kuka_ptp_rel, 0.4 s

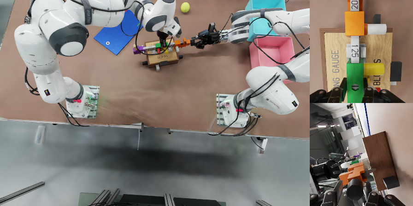R joints -50 59 51 -129 48 123 -42, 399 -215 108, -24 97 1, -30 -6 -95, 42. L joints -63 24 7 -106 -5 129 22, 347 -6 132, 0 1 -100, -97 -24 0, 28. Camera -246 9 1035, 22 1 -98, 6 -100 0

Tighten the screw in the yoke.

R: PTP_REL {A1 -0.63, A2 0.37, A3 0.18, A4 0.05, A5 -0.73, A6 0.04, A7 -1.44}
R: GRIP(41.2)
L: GRIP(0.0)
